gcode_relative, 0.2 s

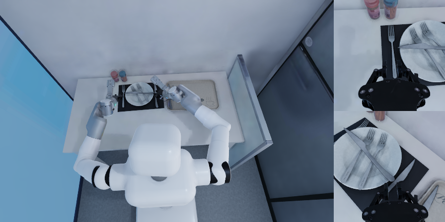R 613 34 77, 53 51 -68, 75 -66 10, 19. L 568 296 120, 74 0 -67, 0 -100 0, 21. Camera -121 -30 1165, 47 -1 -88, -3 -100 -1

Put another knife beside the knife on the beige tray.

T1 G91 G1 X7.3 Y29.4 Z5.6 A-1.4 B-1.3 C12.0 S18.3
T2 G91 G1 X0.0 Y0.0 Z0.0 A0.0 B0.0 C0.0 S20.7
